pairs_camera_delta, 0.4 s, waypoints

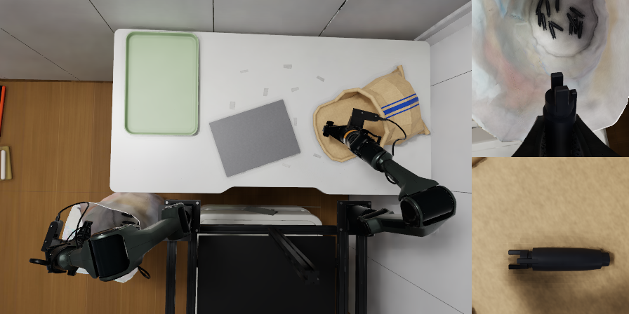R 380 -101 1096, 3 -31 95, 97 23 4, 99. L -490 288 1000, -15 14 98, 24 -95 17, 13. Camera 1116, 6 -4 -100

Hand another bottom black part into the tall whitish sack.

R: position x=+0 y=-1 z=+3 rotation rx=+0.0 ry=+0.1 rz=-0.2 grip=+1 | L: position x=+0 y=+0 z=+0 rotation rx=+0.0 ry=+0.0 rz=-0.2 grip=+31
